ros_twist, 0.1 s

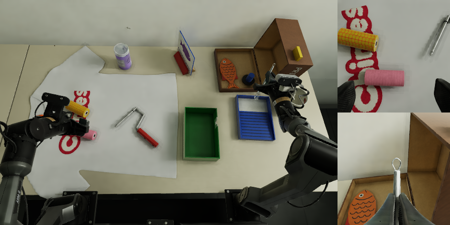R 457 -425 169, 97 0 -23, -3 -99 -12, 6. L 263 296 188, 46 -10 -88, -22 -97 0, 88. Camera 2 -1 874, 39 -3 -92, -2 -100 3

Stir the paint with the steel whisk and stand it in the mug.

right_twist: {linear: {x: 0.002, y: 0.049, z: -0.042}, angular: {x: -0.29, y: -0.02, z: 0.23}}
right_gripper: {position: 0.000}
left_twist: {linear: {x: 0.000, y: 0.000, z: 0.000}, angular: {x: 0.00, y: 0.00, z: 0.00}}
left_gripper: {position: 0.088}
